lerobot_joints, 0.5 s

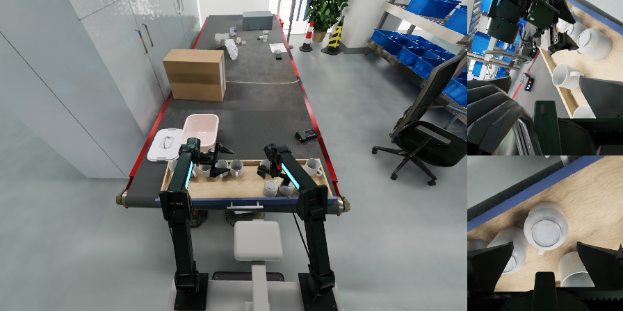R joints 16 132 120 -75 2 43, 445 -124 127, 5 -3 -100, 46 89 0, 88. L joints 2 126 114 -60 68 -45, 471 94 268, 14 -93 -35, -47 25 -85, 85. Camera -66 53 959, 64 3 -77, 1 -100 -3
{"right_j1.pos": 16.0, "right_j2.pos": 132.4, "right_j3.pos": 120.2, "right_j4.pos": -75.0, "right_j5.pos": 2.3, "right_j6.pos": 43.1, "right_grip.pos": 100, "left_j1.pos": 1.7, "left_j2.pos": 125.6, "left_j3.pos": 114.4, "left_j4.pos": -60.2, "left_j5.pos": 68.4, "left_j6.pos": -44.8, "left_grip.pos": 97}

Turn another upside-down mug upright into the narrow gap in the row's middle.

{"right_j1.pos": 16.2, "right_j2.pos": 132.5, "right_j3.pos": 119.9, "right_j4.pos": -74.2, "right_j5.pos": 2.3, "right_j6.pos": 43.6, "right_grip.pos": 100, "left_j1.pos": 1.8, "left_j2.pos": 125.5, "left_j3.pos": 114.1, "left_j4.pos": -61.0, "left_j5.pos": 70.4, "left_j6.pos": -44.6, "left_grip.pos": 98}
